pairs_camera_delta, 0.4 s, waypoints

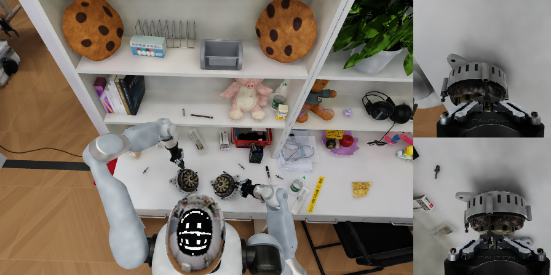R 143 251 1311, -52 -1 85, -37 90 -22, 10. L -132 167 1368, 25 72 65, 41 -69 60, 10. Camera 1368, 1 -57 -82

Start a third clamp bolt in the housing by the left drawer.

R: position x=+6 y=+4 z=+8 rotation rx=-0.3 ry=+0.6 rz=-0.2 grip=-10 | L: position x=-6 y=+5 z=+8 rotation rx=-0.2 ry=-0.2 rz=+0.0 grip=-10
